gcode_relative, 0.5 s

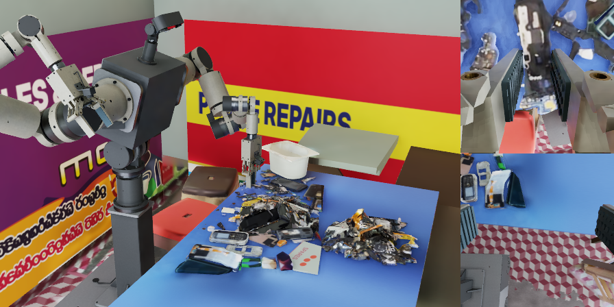R 176 -513 424, 57 4 -82, 3 -100 -3, 76. L 364 160 36, -1 0 -100, -25 -97 0, 20. Camera 932 -1612 833, -32 88 -34, 94 35 0

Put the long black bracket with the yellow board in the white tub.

T2 G91 G1 X4.9 Y6.7 Z9.3 A0.0 B0.0 C0.0 S7.9
